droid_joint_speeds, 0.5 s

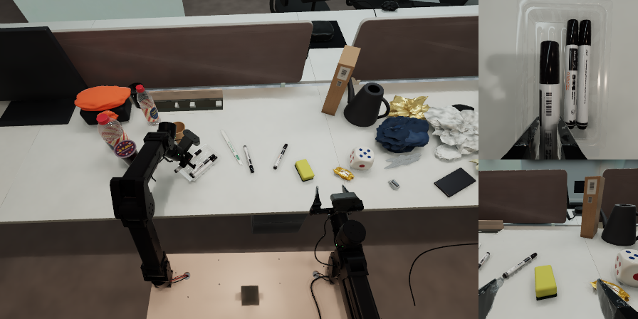R joints 3 0 -1 3 -1 0, 245 -285 161, 100 6 0, 6 -100 0, 88. L joints -2 111 89 -50 14 38, 435 238 76, 28 -27 -92, -68 -73 0, 16. Camera -145 14 969, 54 1 -84, -1 -100 -2

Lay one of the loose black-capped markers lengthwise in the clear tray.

[0.00, 0.00, 0.00, 0.00, 0.00, 0.00, 0.00, -0.11, 0.23, 0.27, -0.01, -0.02, -0.08, 1.00]
